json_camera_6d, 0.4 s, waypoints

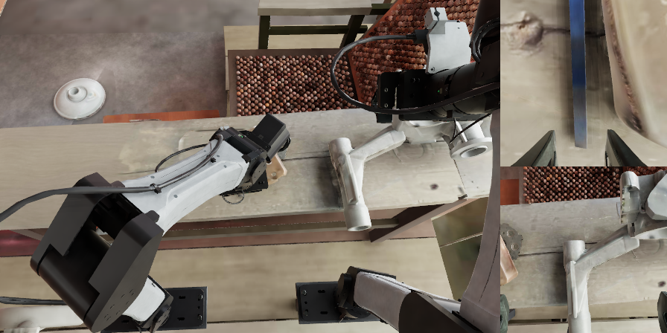R 246 -101 495, -3 -10 99, 100 -3 2, 98. L -24 36 717, -7 19 98, 99 -14 10, 33. Camera 715, 2 -41 -91
{"right": {"position": [0.246, -0.101, 0.495], "rotation": [-0.026, -0.995, -0.100, 0.999, -0.029, 0.025], "gripper": 0.098}, "left": {"position": [-0.024, 0.036, 0.717], "rotation": [-0.153, -0.973, 0.175, 0.985, -0.137, 0.100], "gripper": 0.033}}

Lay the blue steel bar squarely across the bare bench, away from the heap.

{"right": {"position": [0.246, -0.101, 0.495], "rotation": [-0.026, -0.995, -0.100, 0.999, -0.029, 0.025], "gripper": 0.098}, "left": {"position": [-0.027, 0.039, 0.750], "rotation": [-0.157, -0.974, 0.162, 0.986, -0.145, 0.083], "gripper": 0.032}}
